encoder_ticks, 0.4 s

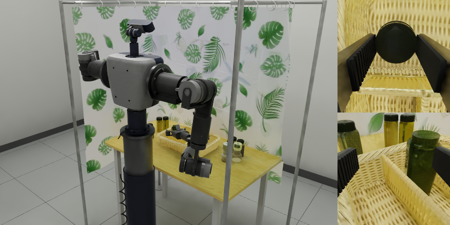R joints -99 92 64 -86 78 32 -91, 428 111 111, 49 84 -22, 87 -50 1, 73. L joints -7 113 -147 49 55 51 29, 555 -77 71, 7 -31 -95, -100 -1 -7, 43. Camera -1031 -1085 928, 72 60 -34, 64 -77 0
925,3093,2771,1068,2933,2412,1013,73,1968,3330,376,2610,2671,2626,2375,43

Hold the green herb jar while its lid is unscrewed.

925,3091,2771,1072,2940,2410,1011,75,2016,3329,351,2576,2721,2639,2379,55
